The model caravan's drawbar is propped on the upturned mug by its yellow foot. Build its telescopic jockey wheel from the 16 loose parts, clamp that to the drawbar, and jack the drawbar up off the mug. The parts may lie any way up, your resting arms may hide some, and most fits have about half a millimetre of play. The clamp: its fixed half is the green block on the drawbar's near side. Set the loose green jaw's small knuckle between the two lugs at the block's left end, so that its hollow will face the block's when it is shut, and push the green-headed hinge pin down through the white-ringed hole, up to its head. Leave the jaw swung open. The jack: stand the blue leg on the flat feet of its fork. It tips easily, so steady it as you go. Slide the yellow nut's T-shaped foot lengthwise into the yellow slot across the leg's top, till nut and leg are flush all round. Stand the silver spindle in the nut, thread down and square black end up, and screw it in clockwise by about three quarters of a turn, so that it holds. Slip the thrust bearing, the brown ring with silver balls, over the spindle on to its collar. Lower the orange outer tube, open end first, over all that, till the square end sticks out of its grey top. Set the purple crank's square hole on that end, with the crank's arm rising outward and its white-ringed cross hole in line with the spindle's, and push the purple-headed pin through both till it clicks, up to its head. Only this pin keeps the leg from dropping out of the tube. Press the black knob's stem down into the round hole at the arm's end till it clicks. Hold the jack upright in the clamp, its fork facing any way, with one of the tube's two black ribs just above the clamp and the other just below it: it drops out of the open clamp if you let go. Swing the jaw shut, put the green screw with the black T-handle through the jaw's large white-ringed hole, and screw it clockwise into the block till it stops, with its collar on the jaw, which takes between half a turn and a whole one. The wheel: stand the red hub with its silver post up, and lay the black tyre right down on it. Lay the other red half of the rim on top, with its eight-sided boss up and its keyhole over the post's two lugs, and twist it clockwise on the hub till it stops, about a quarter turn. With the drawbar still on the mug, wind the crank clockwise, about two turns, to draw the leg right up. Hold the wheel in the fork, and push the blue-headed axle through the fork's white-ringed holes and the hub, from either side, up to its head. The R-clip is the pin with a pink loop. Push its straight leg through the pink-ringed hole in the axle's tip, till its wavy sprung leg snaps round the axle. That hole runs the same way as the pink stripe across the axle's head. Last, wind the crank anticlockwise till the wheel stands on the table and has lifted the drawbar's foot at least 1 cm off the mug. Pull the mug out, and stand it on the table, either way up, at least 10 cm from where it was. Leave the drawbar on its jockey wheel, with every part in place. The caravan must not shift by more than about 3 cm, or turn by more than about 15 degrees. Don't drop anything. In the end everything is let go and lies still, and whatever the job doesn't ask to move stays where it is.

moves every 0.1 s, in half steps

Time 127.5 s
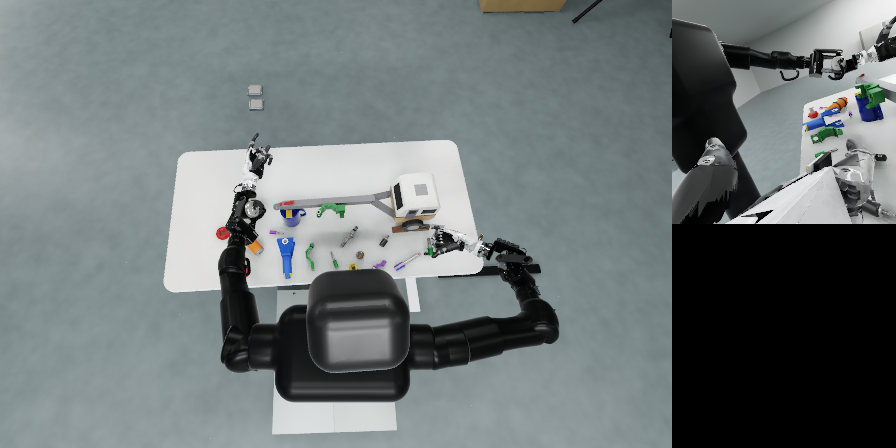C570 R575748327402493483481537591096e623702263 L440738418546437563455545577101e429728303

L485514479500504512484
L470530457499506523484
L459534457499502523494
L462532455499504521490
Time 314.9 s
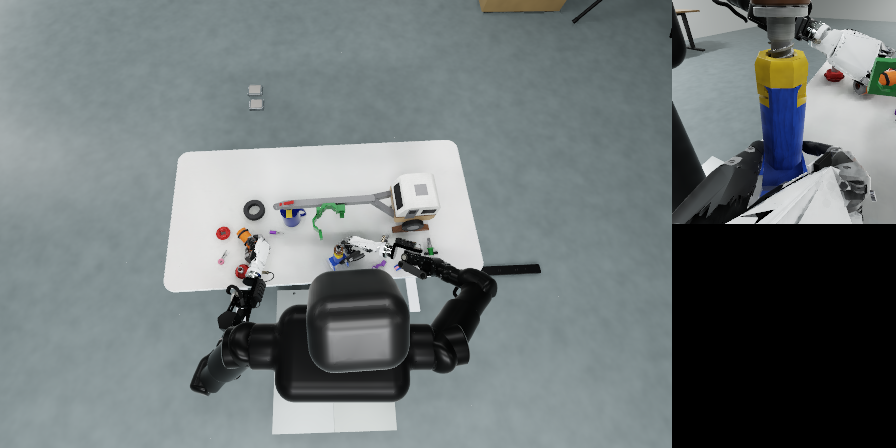C570 R506782322415525454452501588031e601727290 L425796341449567555573499569039e416748231

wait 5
L500480500
L500460500
L502452501502502504490
L506454502505504508490
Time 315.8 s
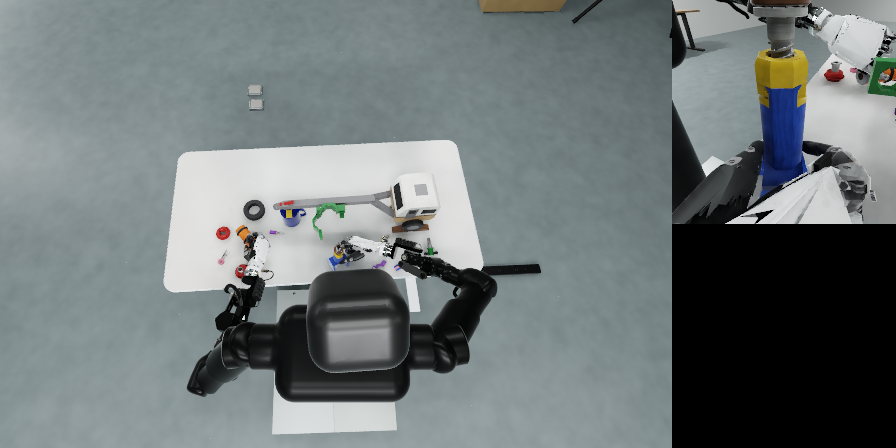C570 R506782322415525454452501588031e601727290 L426788341449565556573499568039e414747230

L516456505511506519490e510504492
L525458506518510528490e514508492
L536464504519510526490
L533462504521510527490
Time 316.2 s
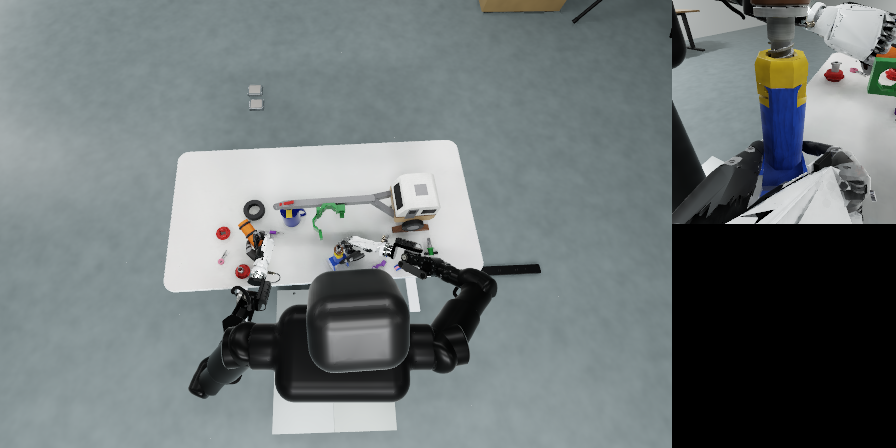C570 R506782322415525454452501588031e601727290 L430781343442549565577505564039e416748229

L535462505521510527490
L533462504521510527490
L535462505522510528490
L533462504521510530490
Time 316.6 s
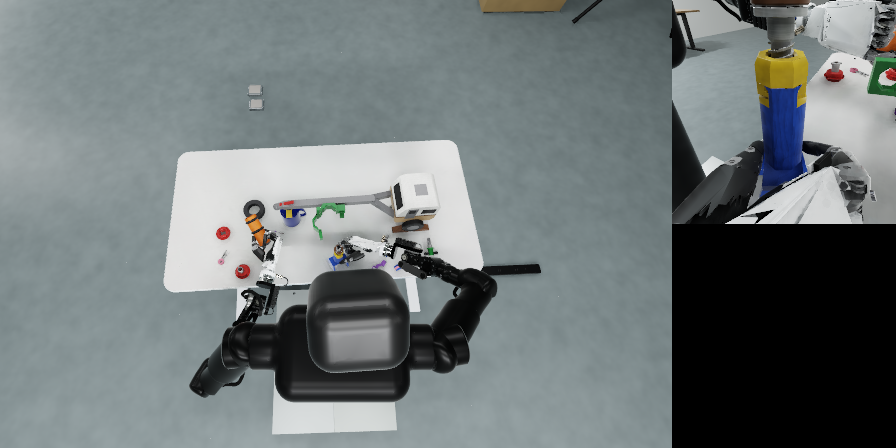C570 R506782322415525454452501588031e601727290 L437772344440522576580513559039e416748230

L534464503522510528490
L534462503522510528490
L532464502521510527490
L532462502522510528490
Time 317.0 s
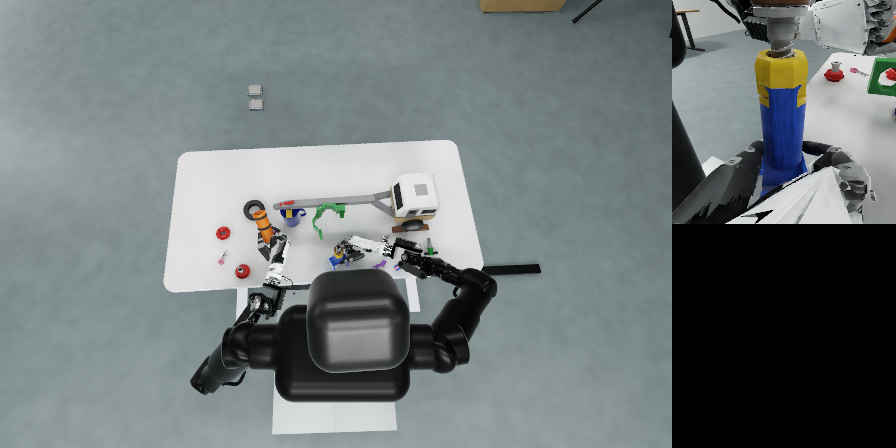C570 R506782322415525454452501588031e601727290 L444764344443497582580521556039e416749231

L531464500522510528490
L531466500522510528490
L531468500522510528490
L532468499522510528490
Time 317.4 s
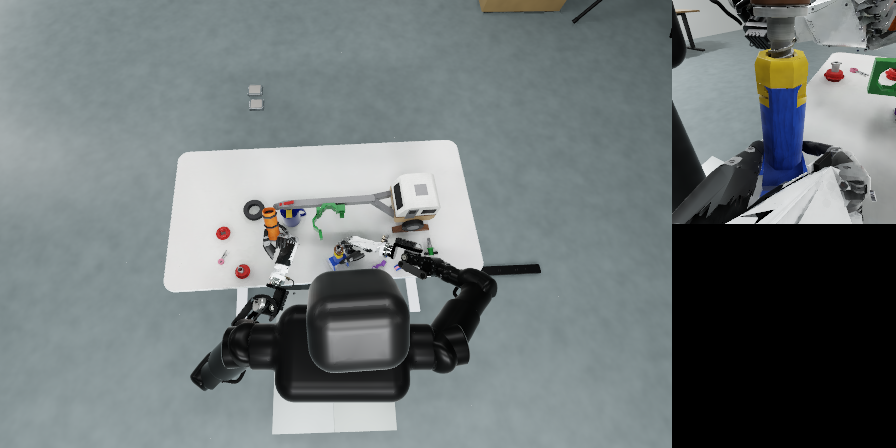C570 R506782322415525454452501588031e601727290 L451756344452472584579529554039e416750233

L532468499524510529490
L530468498524510529490
L530470498523510527490
L531470496523510527490
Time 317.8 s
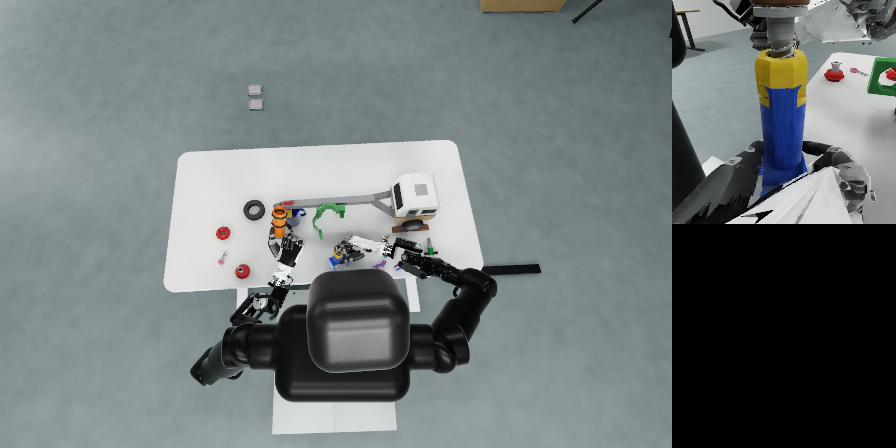C570 R506782322415525454452501588031e601727290 L457749343466450580576535554039e415750236

L531472496525510528490
L529472495525510528490
L528474497525510528490
L527474496525510528490
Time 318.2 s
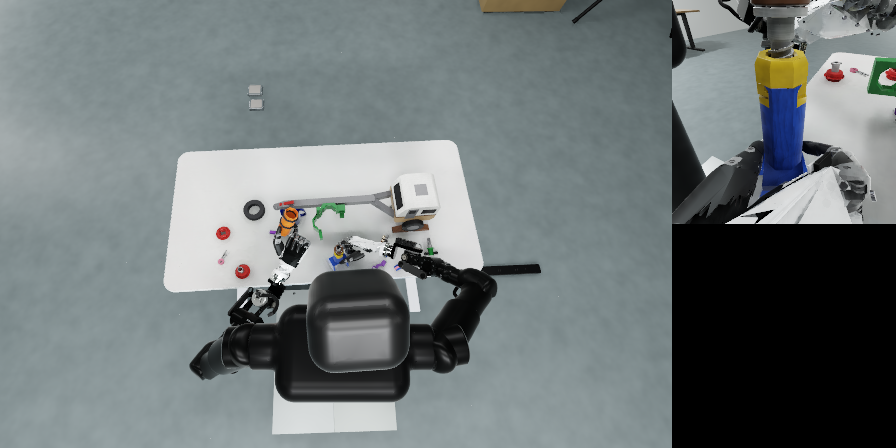C570 R506782322415525454452501588031e601727290 L463744342484431571573540556039e414750240

L527476496526510526490
L527476496526510526490
L527476496526510526490
L525476495526508526490
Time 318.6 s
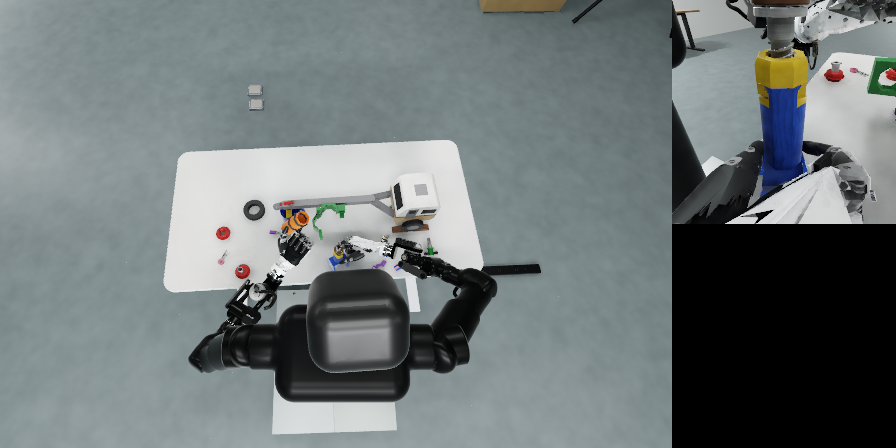C570 R506782322415525454452501588031e601727290 L470738341503418557569543558039e412750245

L525478495526508526490
L525478495526510526490
L522480495529510525490
L522480495529510525490
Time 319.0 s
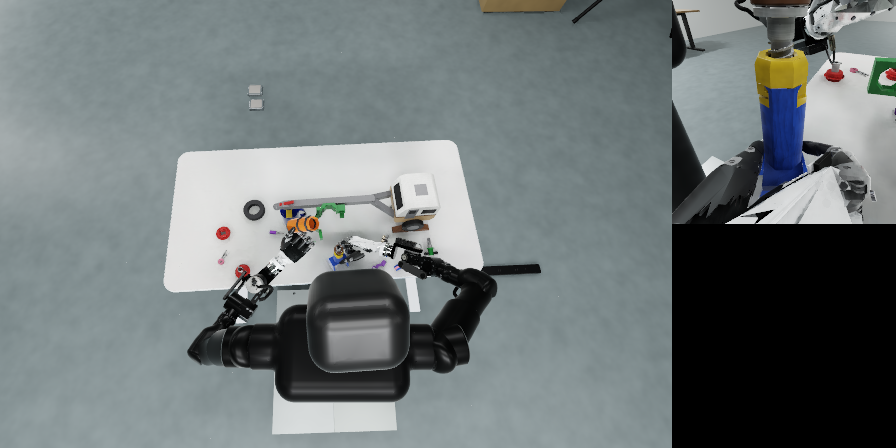C570 R506782322415525454452501588031e601727290 L475734339522411539565543562039e411749250

L522482495527510524490
L523482493527510524490
L523484493529508525490
L523484493530510524490
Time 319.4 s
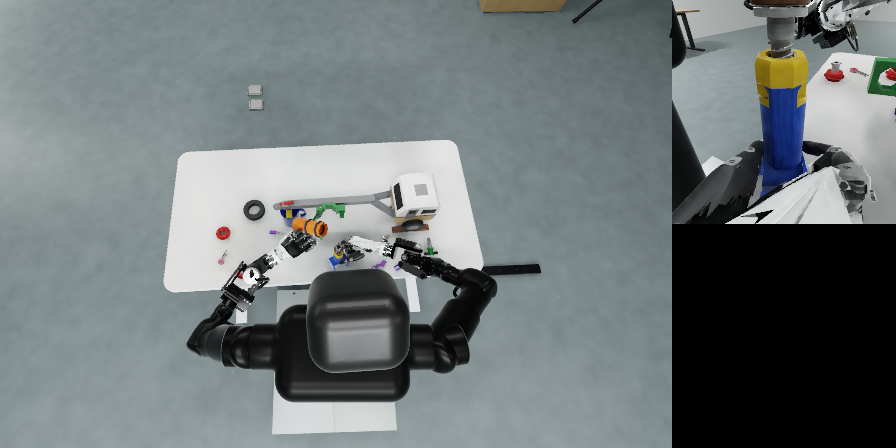C570 R506782322415525454452501588031e601727290 L480731337541410518562542566039e410748256

L520484494528510523490
L519484496528508523490
L511490498517504514490
L508492498516506512490
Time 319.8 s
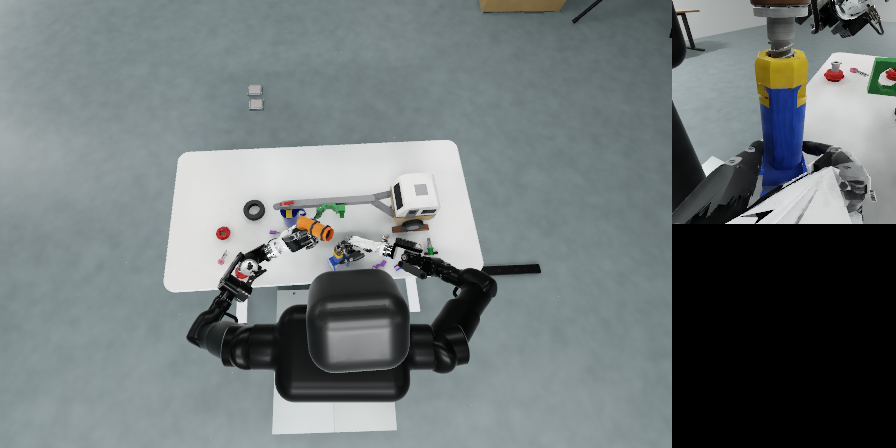C570 R506782322415525454452501588031e601727290 L484728335552415502561539569039e409747261

L512494496518506516490
L511492498519506515490
L506494499510504506490
L506494502509502508490
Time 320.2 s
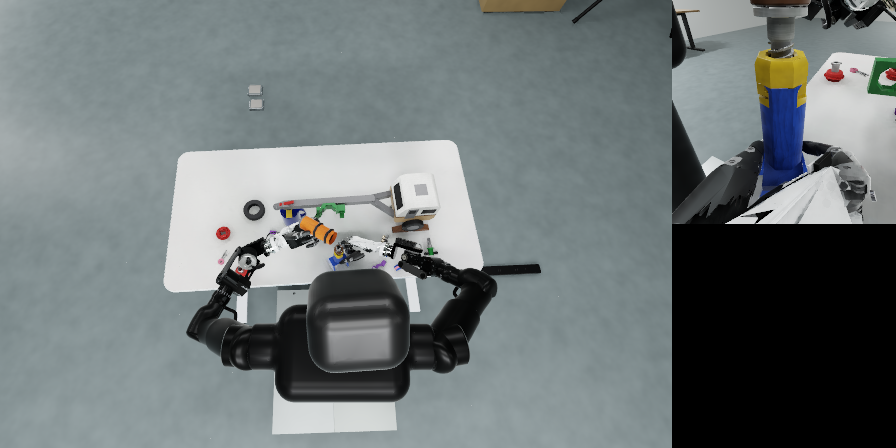C570 R506782322415525454452501588031e601727290 L486727334559420491560536571039e409746264

L509496496516504512490
L509494496517506514490
L507494500512504510490
L503496502507502504490
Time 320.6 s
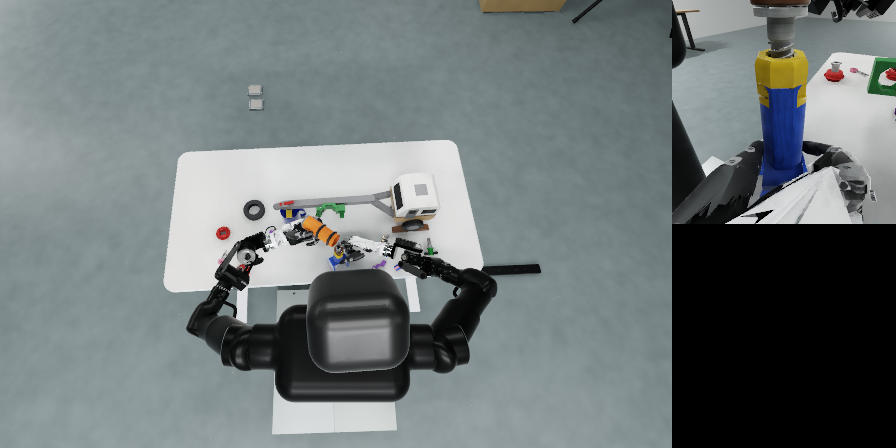C570 R506782322415525454452501588031e601727290 L488726334564426482560534572039e409745267

hold
hold
hold
L508498495512504510490
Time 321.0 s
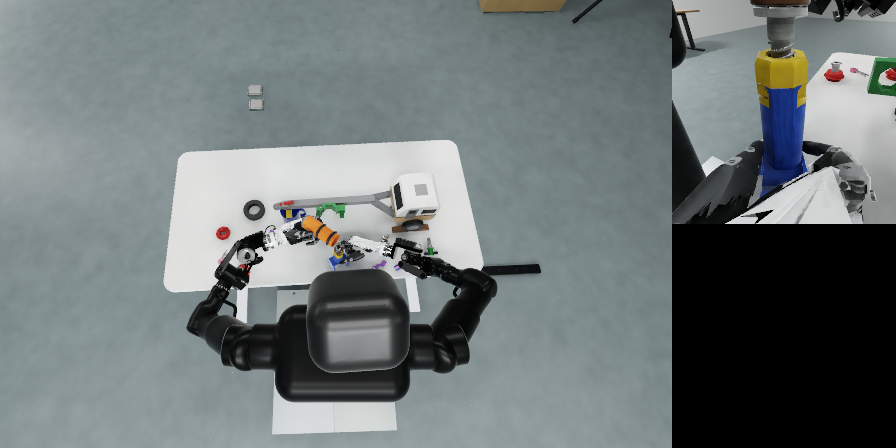C570 R506782322415525454452501588031e601727290 L489726333565427480560534573039e409744268

L517494492526508519490
L519488493530510519490
L516490494530510519490
L516490494530510519490
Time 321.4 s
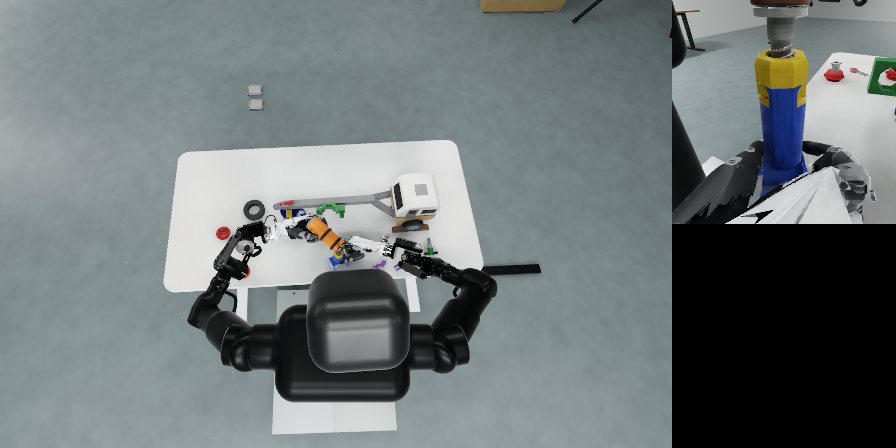C570 R506782322415525454452501588031e601727290 L492725331572441463561528574039e409743273

L518490495530510519490e494472539
L518492495532510520490e492468538
L513492494531510522490
L512490496530512519490
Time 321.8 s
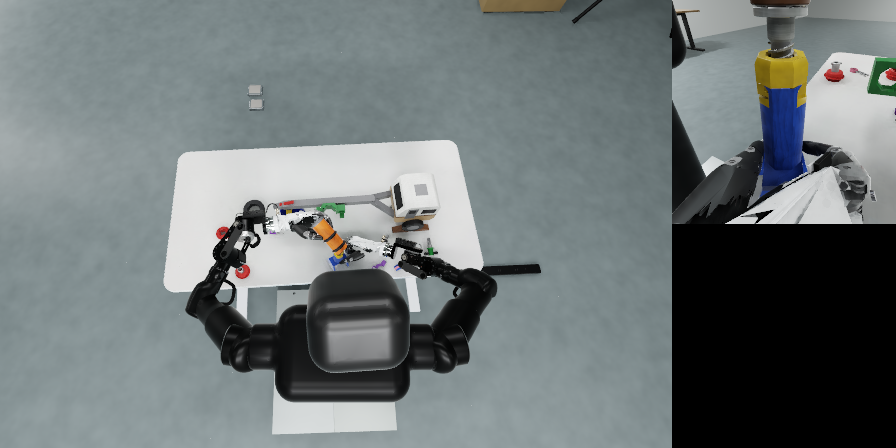C570 R506782322415525454452501588031e601727290 L496724329576465445563520575039e409737281

L513494494532512520490
L515492495531512518490
L516492494531512518490e488446537
L511494498532512520490
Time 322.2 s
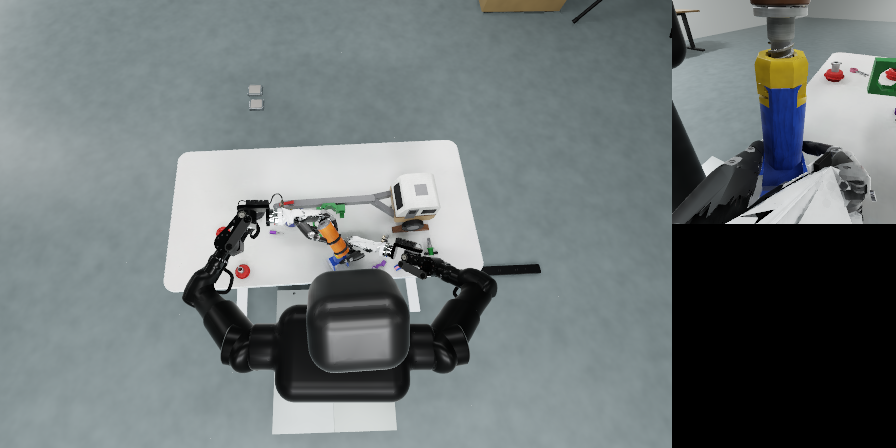C570 R506782322415525454452501588031e601727290 L499724328574486434567514573039e408731287

L511494498533512519490
L510494495531512518490
L510494495531512518490
L509494496533512519490
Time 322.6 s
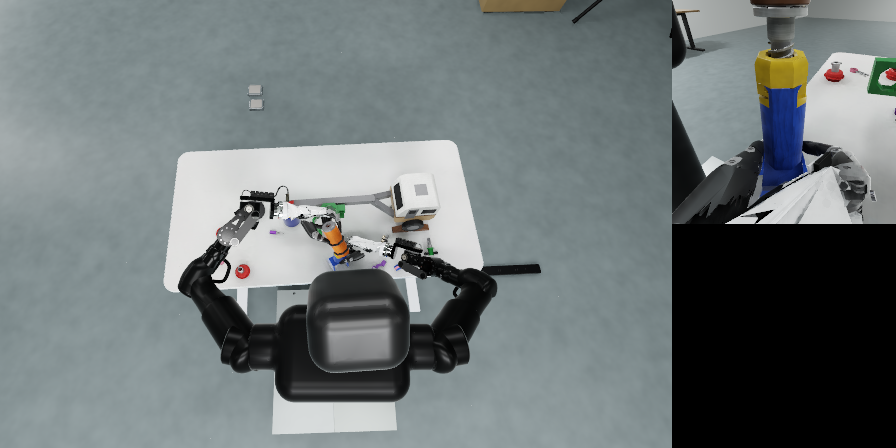C570 R506782322415525454452501588031e601727290 L502725326567515428572507569039e408721294

L510494495533514519490
L510494495531514518490
L509496496531514518490
L508496495531514518490
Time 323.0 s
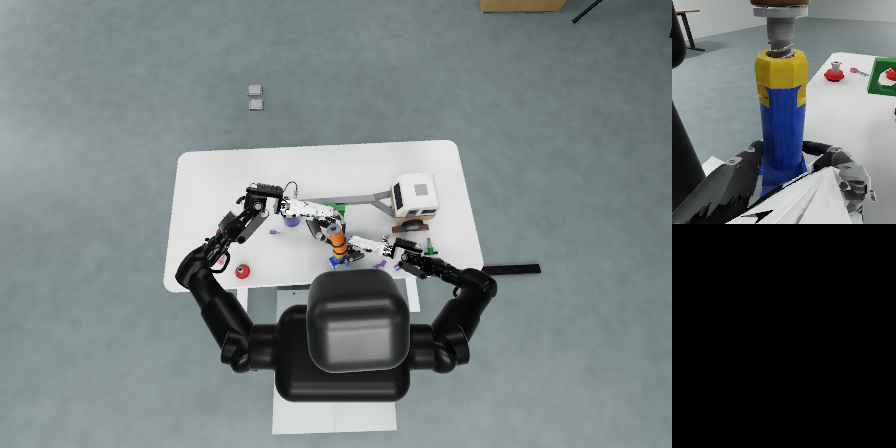C570 R506782322415525454452501588031e601727290 L504725325558537427578503563039e410714298

L508496495531514518490
L508496495531514518490
L508498495530514519490e508444514
L506500494530516519490e509440513
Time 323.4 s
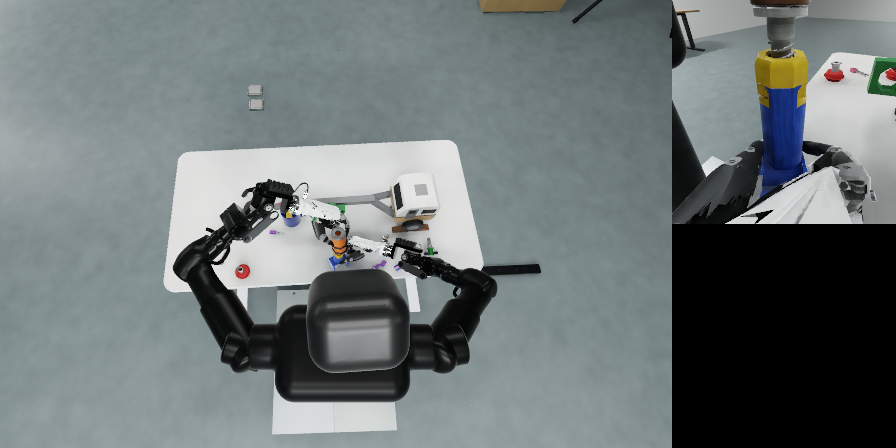C570 R506782322415525454452501588031e601727290 L505726324542562433584502554039e412704302

L504498498533516519490
L503494499520508510490
L504494498504504500490
hold
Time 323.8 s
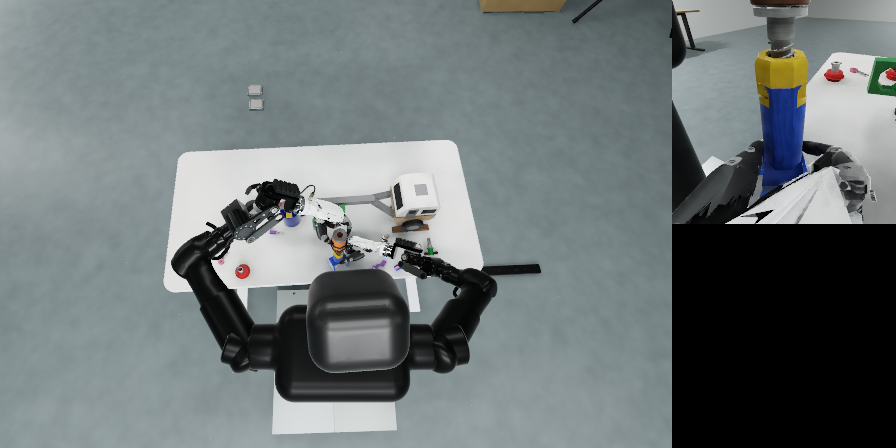C570 R506782322415525454452501588031e601727290 L506726324534571439587501550039e413699303

hold
hold
hold
L500512500498498503490
L500524500497496505490
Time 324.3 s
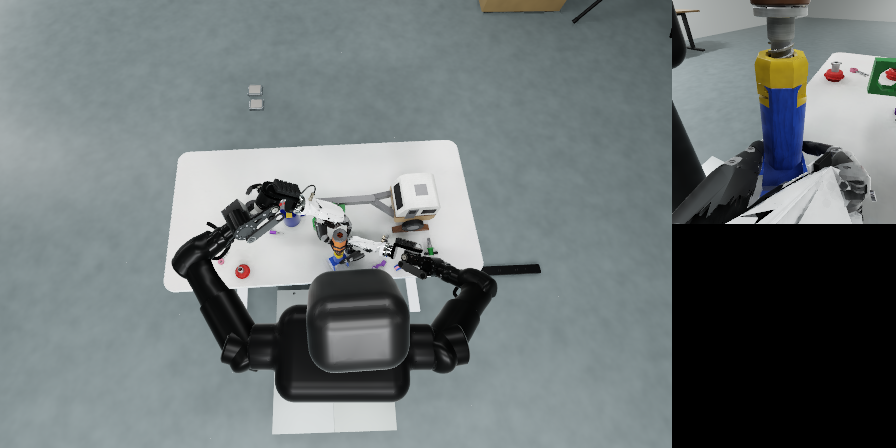C570 R506782322415525454452501588031e601727290 L506727324534571439586502550039e413699303

L501526498
L501522498e495478497
L500522500e493470496
L496516502
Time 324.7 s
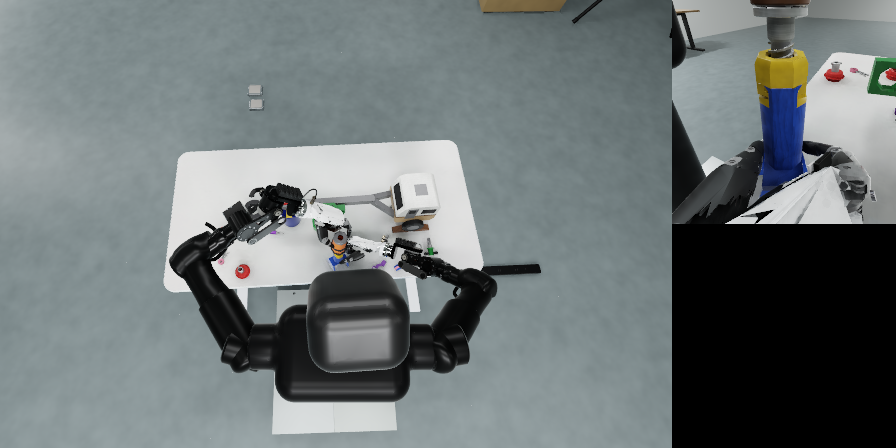C570 R506782322415525454452501588031e601727290 L506733324534571438586503551039e412697303

L499512502
L500510500
L500510500e499476497
L500510500e499470497
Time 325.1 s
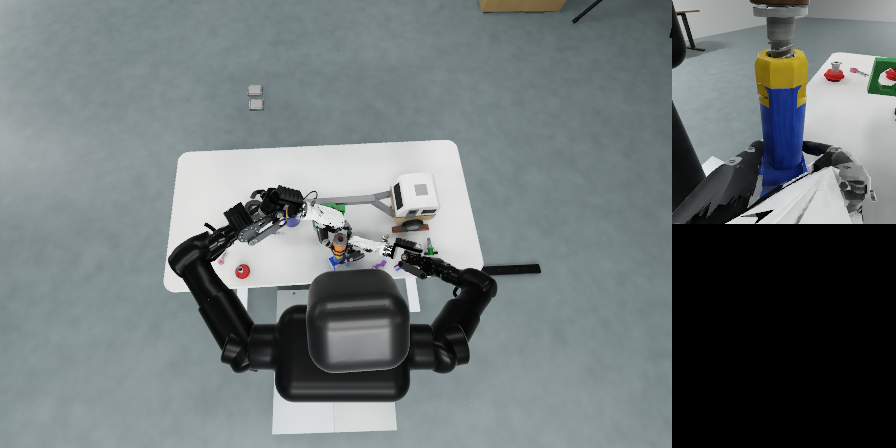C570 R506782322415525454452501588031e601727290 L506736323534571438586504551039e412696302

L498504503
L499506502
L498510499
L498512499
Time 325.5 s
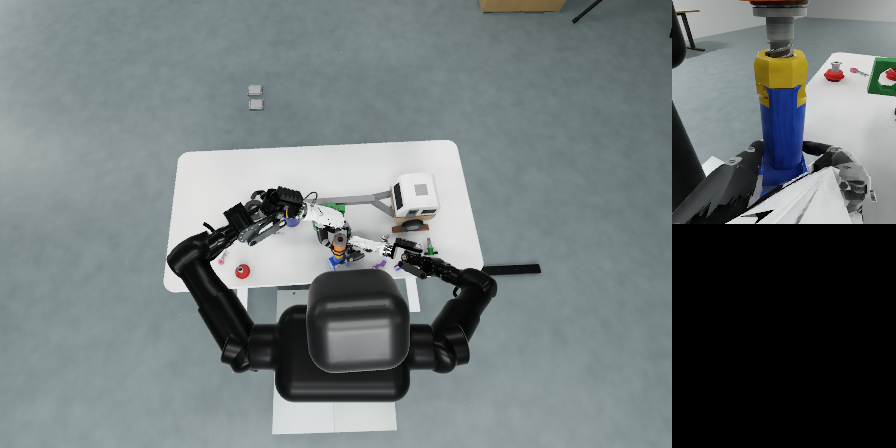C570 R506782322415525454452501588031e601727290 L506737324534571438586503551039e412694302

L498508499e501486498
Le503484499
L499496502
hold
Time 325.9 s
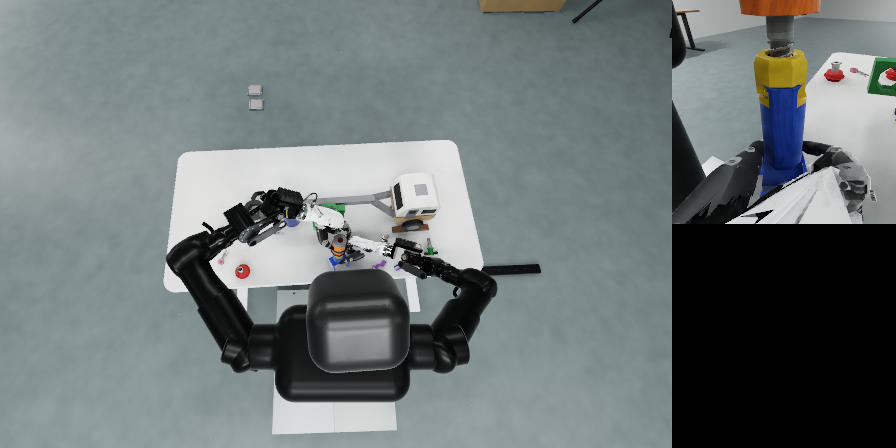C570 R506782322415525454452501588031e601727290 L506738324534571438586503551039e412693302

L500506500
L500512500
L500518500
L500520500
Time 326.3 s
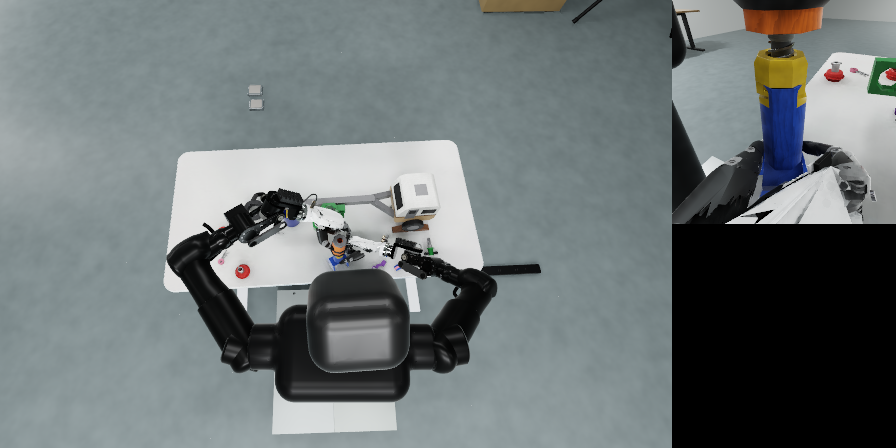C570 R506782322415525454452501588031e601727290 L506740324534571438586503551039e412694302

L498514499
L500510500
L500508500e503492502
L500510500e503492502
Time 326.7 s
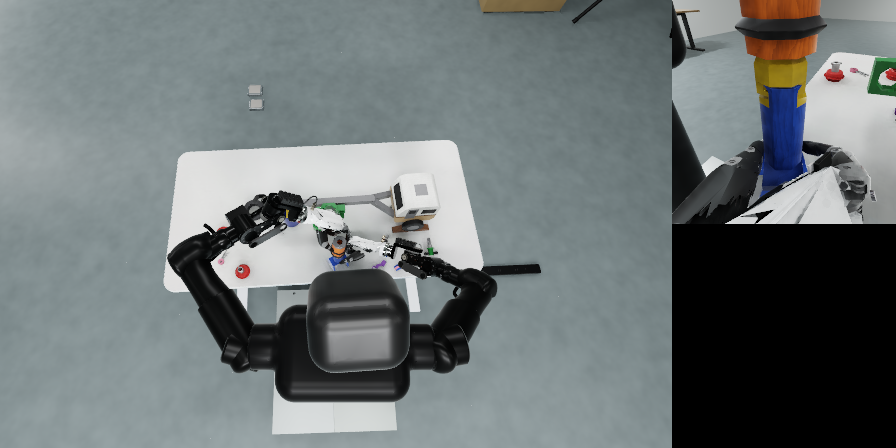C570 R506782322415525454452501588031e601727290 L506743324534571438586503551039e412694302

L500504500
L500506500
L500508500
L500512500
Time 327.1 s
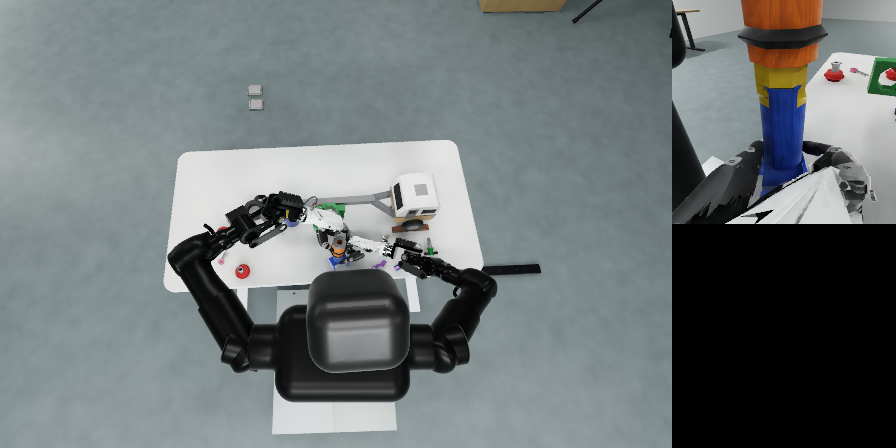C570 R506782322415525454452501588031e601727290 L506744324534571438586503551039e412694302

L500514500
L498514499
L498510499
L498506499
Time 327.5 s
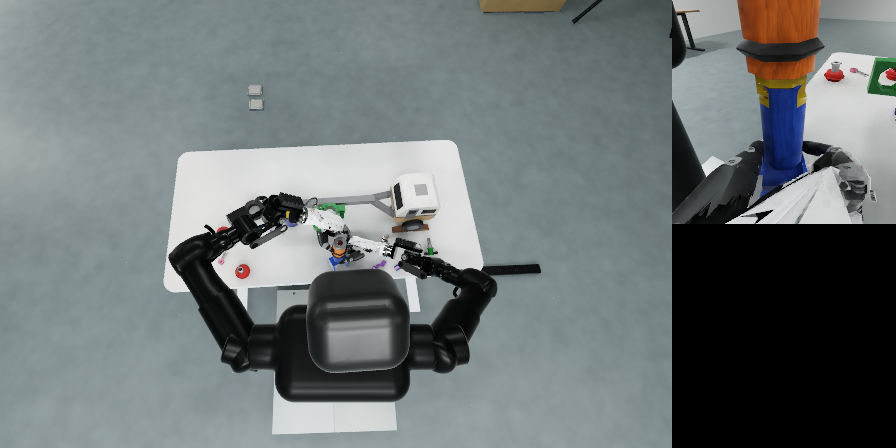C570 R506782322415525454452501588031e601727290 L506746324534571438586502551039e413695302

L497506501
L497506501
L497504501
L497504501
L497504501
L497504501
L497504501
L498502499
L498502499
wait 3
L498510499
L498518499
L497522501
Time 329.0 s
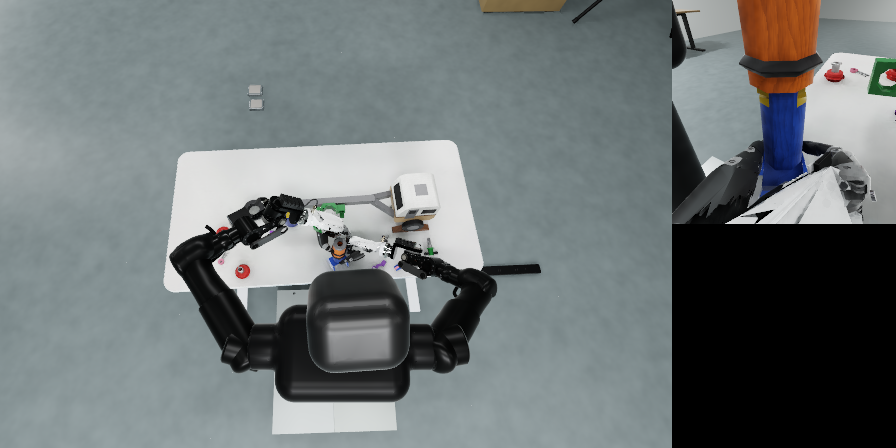C570 R506782322415525453452501588031e601727290 L506748324534571438586503551039e413696303

L500520500
L500522500
L500522500
L500516500
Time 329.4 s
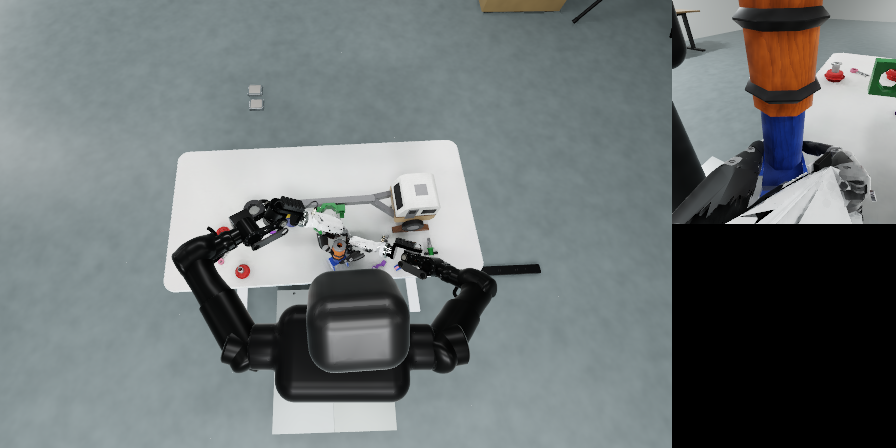C570 R506782322415525453452501588031e601727290 L506752324534571438586503551039e413698303

L500512500
L500510500
L500512500
L500512500
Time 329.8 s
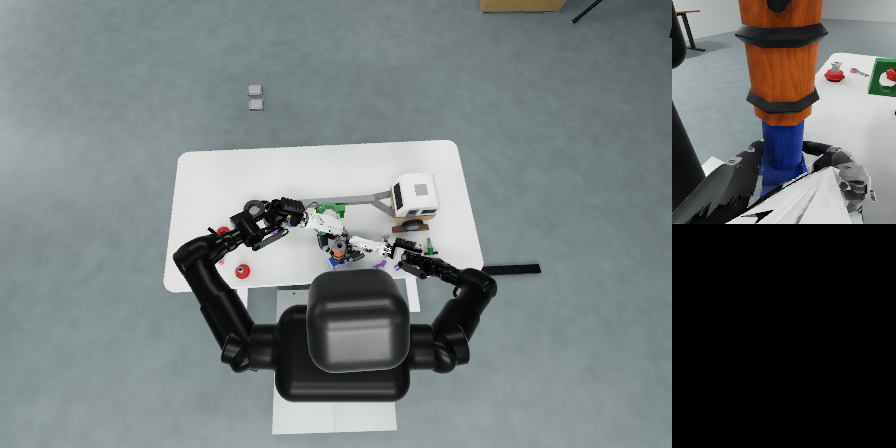C570 R506782322415525453452501588031e601727290 L506754324534571438586503551039e413699303

L498512499
L498514499
L498514499
L498510499
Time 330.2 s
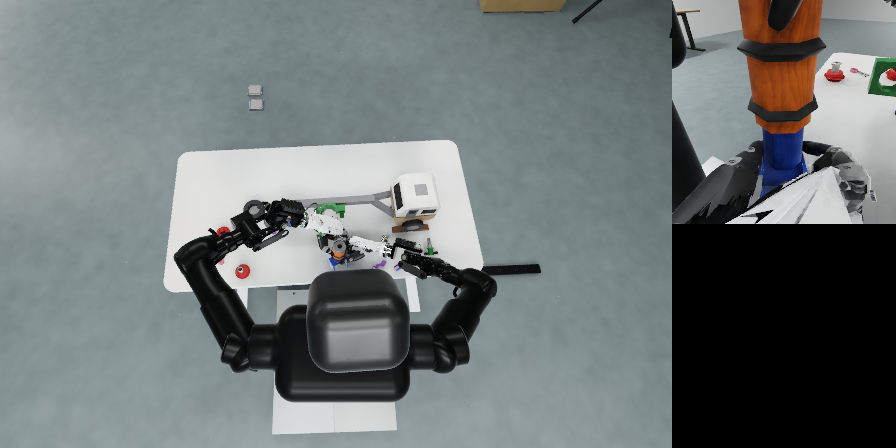C570 R506782322415525453452501588031e601727290 L506755324534571438586502551039e413700303

L498506499
L498506499
L498506499
L498504499
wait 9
R500500500500500500520
R500500500500500500520
R500500500500500500517
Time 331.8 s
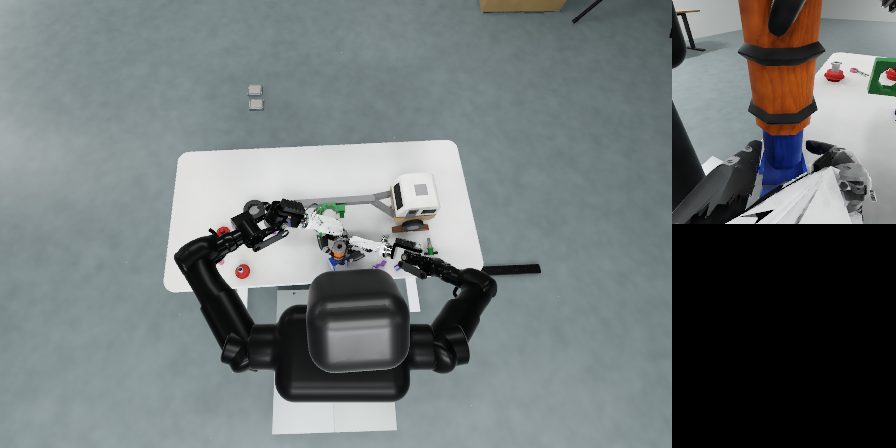C570 R506782322415525453452501588040e601727290 L506756324534571438586503551039e413700303

R500500500500500500505
hold
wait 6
R512496508
R523492512
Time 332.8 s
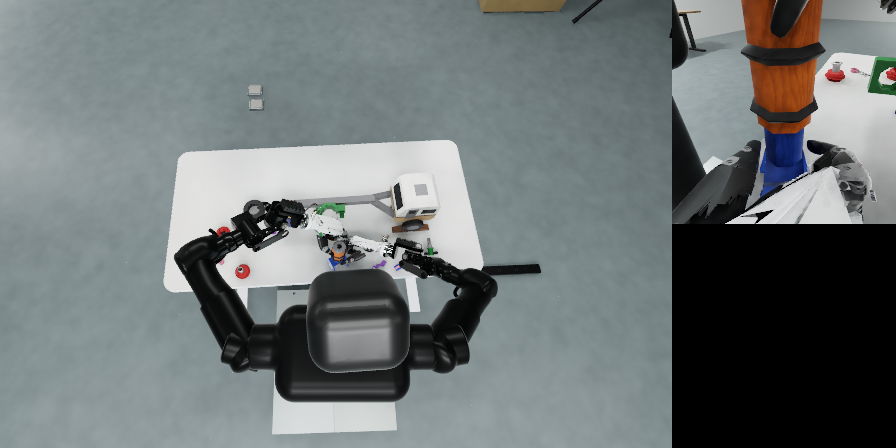C570 R507781322415525453452501588041e601727290 L506756324534571438586503551039e413700303

R519494512
R516494512
R517494511
R517494514
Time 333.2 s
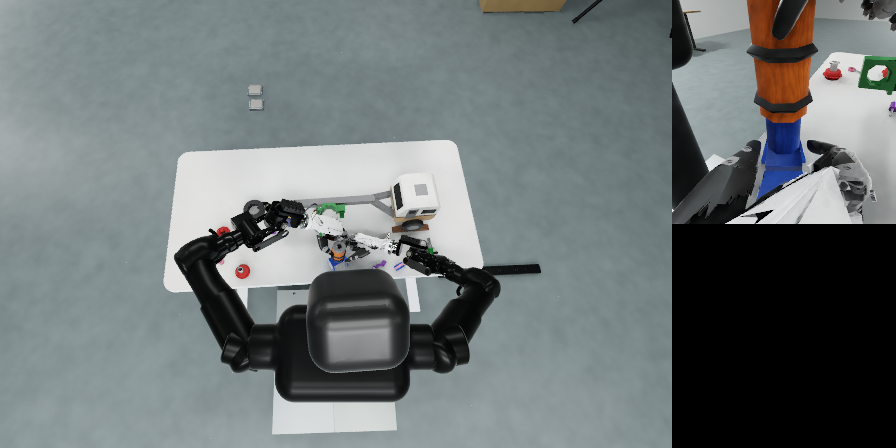C570 R511780324415525453452501588041e602725289 L506756324534571438586503551039e413700303

R512496508
R509494508e505506492
R510494506e505506489
R513504501
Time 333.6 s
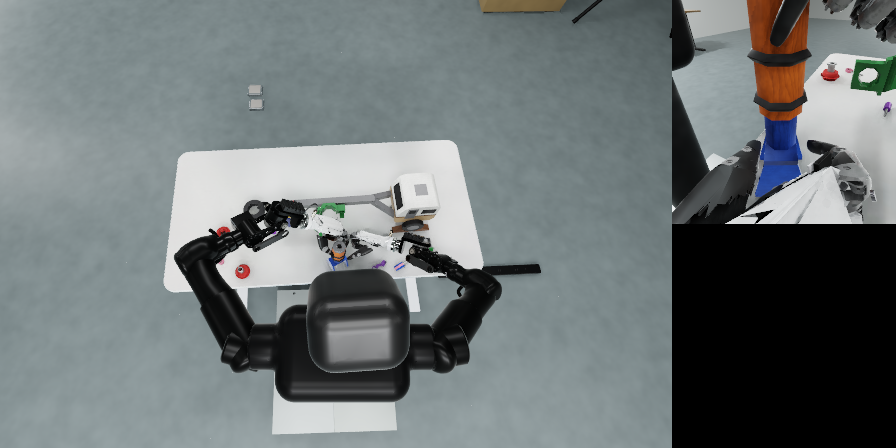C570 R513779326415525454452501588041e603726288 L506756324534571438586503551039e413700303

R512502503
R512496508
R508496505
R502498504
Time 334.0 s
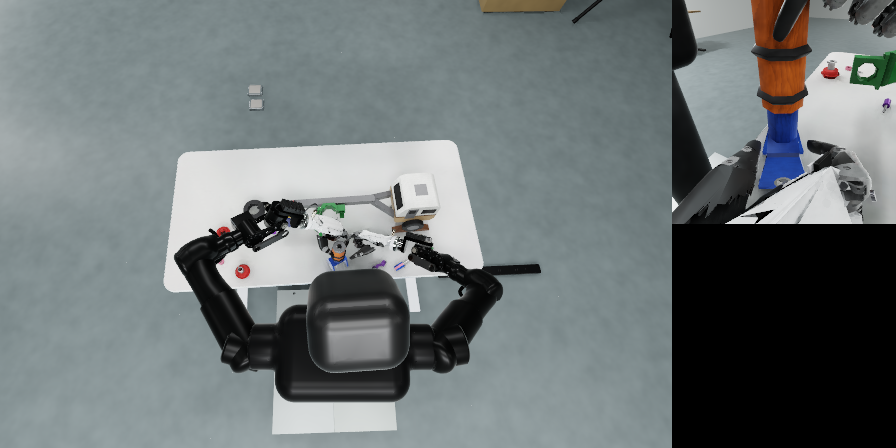C570 R514779327415526454452501588041e604725288 L506756324534571438586503551039e413700303

hold
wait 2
L502504501
L502508501
L500512500
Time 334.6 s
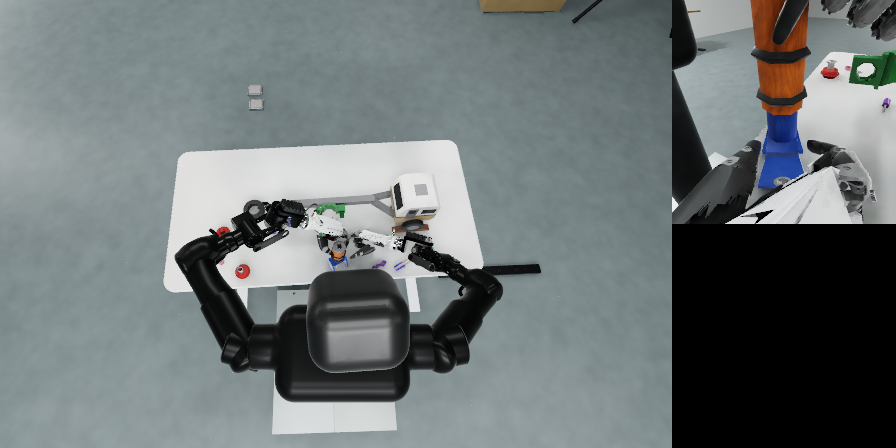C570 R515779327415526454452501588041e603725288 L506757324534571438586503551039e414700303

L500512500
L500512500
L500514500
L500512500
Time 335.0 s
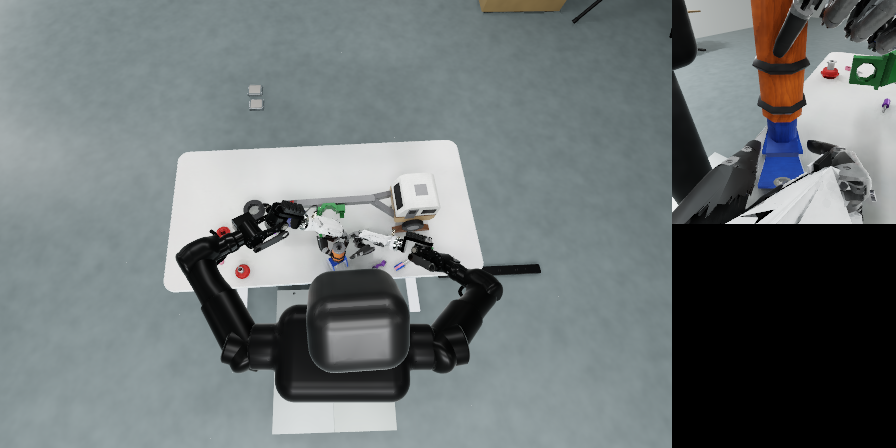C570 R515779327415526454452501588041e603725288 L506759324534571438586503551039e414701303

L502510501
L502510501
L502508501
L502508501
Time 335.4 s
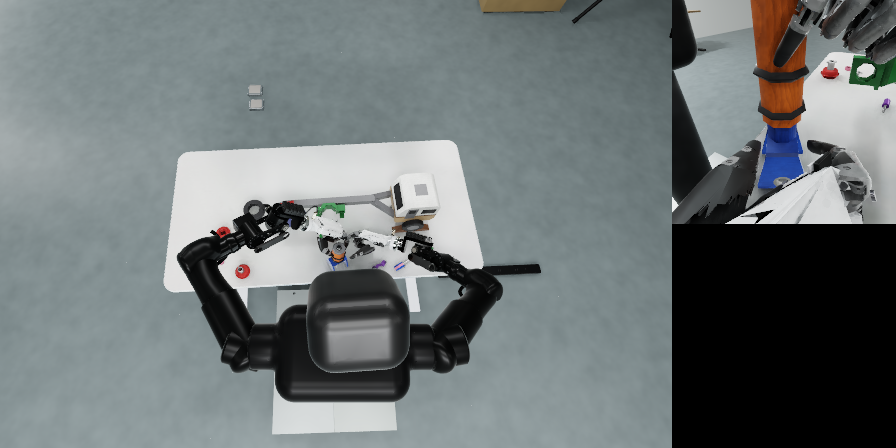C570 R515779327415526454452501588041e603725288 L506761324534571438586503551039e414702303

L502508501
L500504500
hold
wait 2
R522504495511494490500
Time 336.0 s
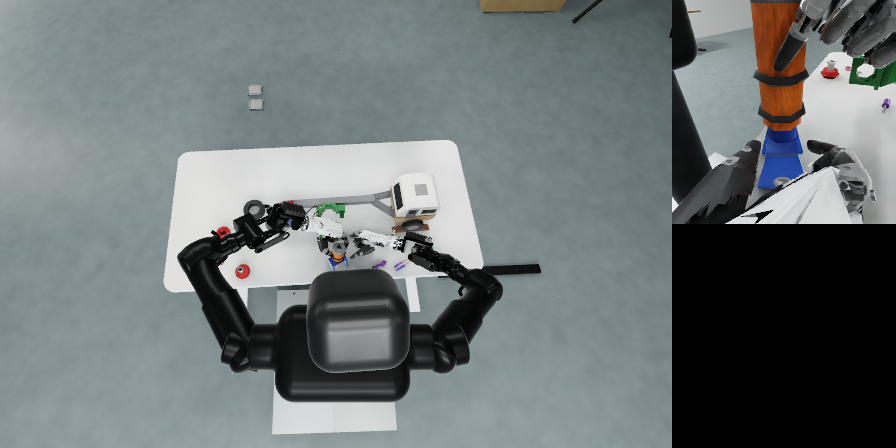C570 R515779327416527453451500587041e604724288 L506761324534571438586503551039e414702304

R543510489520488480500
R555512492522486476495
R556512493522486476495
R556510493524484477494
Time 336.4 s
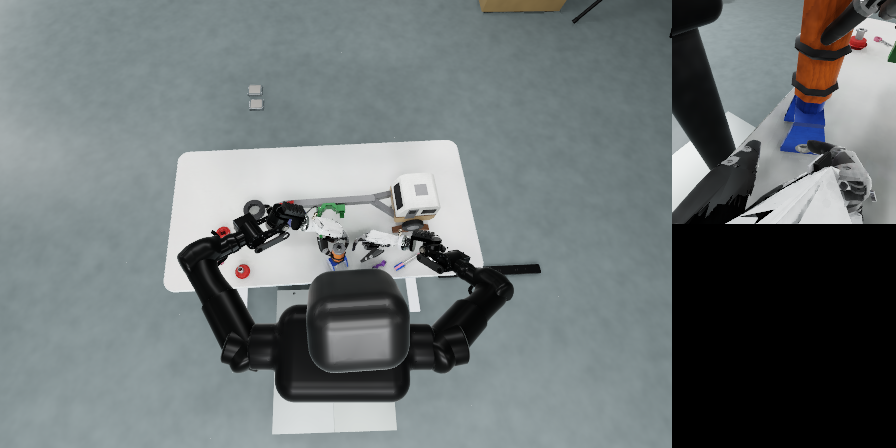C570 R525782324427547450442496581040e608718287 L506761324534571438586503551039e414702304

R556510493524484477500
R555510495524484477494
R555510495524484477500
R557510496522484476500
